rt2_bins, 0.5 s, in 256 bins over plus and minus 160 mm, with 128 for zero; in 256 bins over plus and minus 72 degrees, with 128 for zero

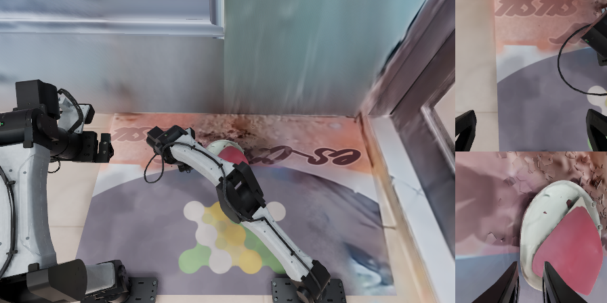R 411 54 53, 44 -39 -81, 16 -85 50, 23. L 268 306 304, 44 0 -90, 1 -100 0, 98. Camera -110 -25 861, 57 -1 -82, 0 -100 1

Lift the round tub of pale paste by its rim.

0 132 129 112 128 127 130 196 128 128 128 128 128 128 0
